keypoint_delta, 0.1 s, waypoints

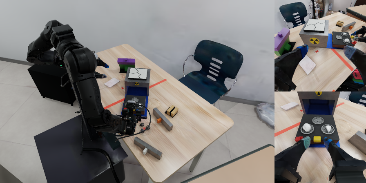R -26 771 673, 9 37 92, 100 0 -10, 35. L -194 647 881, 94 33 -2, -3 2 -100, 93. Camera 825, 0 68 73, 100 0 0

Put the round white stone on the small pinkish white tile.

R498493494499500501507501498 L505500494498508541496509461
